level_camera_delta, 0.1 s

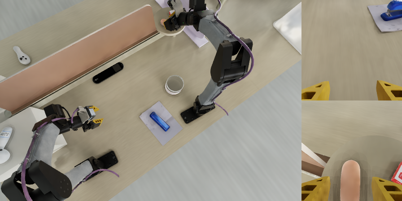R 94 604 595, -66 57 50, 62 3 79, 43. L -257 699 108, 74 54 40, 48 -1 -88, 48. Camera 800, 1 97 25, 100 -1 0

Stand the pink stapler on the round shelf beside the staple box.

R503479494503498501501 L500500500500500500501
